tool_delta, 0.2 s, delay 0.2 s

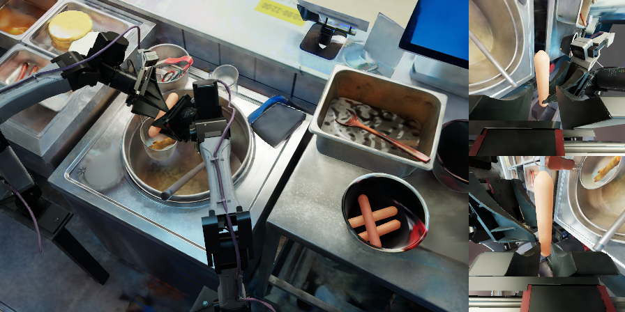R -196 925 635, -69 51 51, 48 85 -21, 20. L -194 920 677, 85 50 -13, 48 -86 -16, 50. Camera 1218, 0 86 51, 100 0 0

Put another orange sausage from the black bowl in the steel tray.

R498498498501499499481 L502499500500501500501
